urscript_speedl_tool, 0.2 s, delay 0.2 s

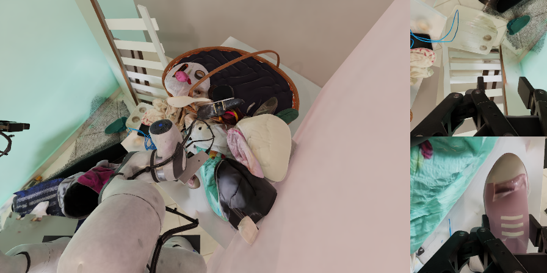R -87 817 220, 13 98 -14, -65 -2 -76, 47. L -642 569 323, 7 88 47, -99 0 15, 45. Camera 975, 0 90 44, 100 0 0

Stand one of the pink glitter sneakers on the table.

speedl(in_tool([0.011, 0.018, 0.147, 0.04, -0.02, -0.01]), a=5) # right
rq_move(238) # right
speedl(in_tool([0.000, 0.000, 0.000, 0.00, 0.00, 0.00]), a=5) # left
rq_move(127) # left
